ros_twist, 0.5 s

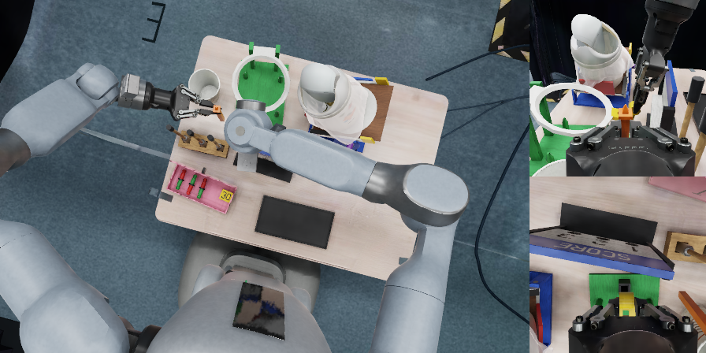R 442 106 130, 20 3 -98, -15 99 0, 20. L 452 212 173, 13 -90 -42, -99 -15 0, 12. Camera 273 36 1138, 4 1 -100, 26 -97 0

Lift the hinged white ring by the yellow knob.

right_twist: {linear: {x: 0.011, y: 0.000, z: 0.149}, angular: {x: 0.00, y: 0.04, z: -0.01}}
right_gripper: {position: 0.000}
left_twist: {linear: {x: 0.000, y: 0.000, z: 0.000}, angular: {x: 0.00, y: 0.00, z: 0.00}}
left_gripper: {position: 0.000}
